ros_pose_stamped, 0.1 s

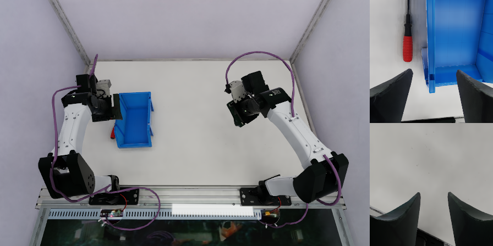R 262 -198 173, 37 26 -89, 58 -81 0, 35. L 293 315 143, 47 -12 -87, 2 -99 14, 57. Camera -178 4 939, 49 2 -87, 1 -100 -1
right_pose: {position: {x: 0.2622, y: -0.1982, z: 0.1731}, orientation: {x: -0.926, y: -0.297, z: -0.221, w: 0.071}}
right_gripper: {position: 0.0353}
left_pose: {position: {x: 0.2935, y: 0.3149, z: 0.1432}, orientation: {x: 0.968, y: 0.026, z: 0.242, w: 0.067}}
left_gripper: {position: 0.0568}

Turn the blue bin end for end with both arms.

right_pose: {position: {x: 0.2621, y: -0.1982, z: 0.1730}, orientation: {x: -0.926, y: -0.297, z: -0.222, w: 0.071}}
right_gripper: {position: 0.0359}
left_pose: {position: {x: 0.3010, y: 0.3182, z: 0.1491}, orientation: {x: 0.963, y: 0.044, z: 0.265, w: 0.036}}
left_gripper: {position: 0.0579}
